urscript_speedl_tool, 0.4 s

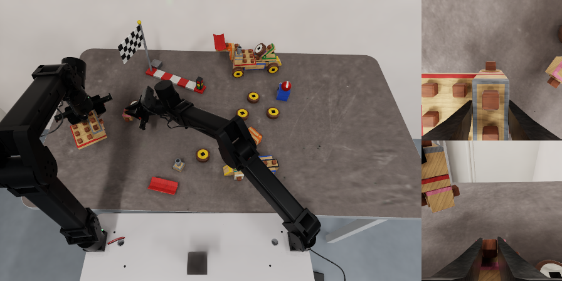R -296 755 583, -96 26 7, 7 1 100, 13. L -386 689 503, -12 97 23, 87 0 50, 31. Camera 836, 1 86 52, 100 -1 0

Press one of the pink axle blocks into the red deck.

speedl(in_tool([0.006, -0.014, -0.031, 0.07, -0.03, -0.03]), a=5) # right
rq_move(255) # right
speedl(in_tool([0.000, 0.000, 0.000, 0.00, 0.00, 0.00]), a=5) # left
rq_move(255) # left
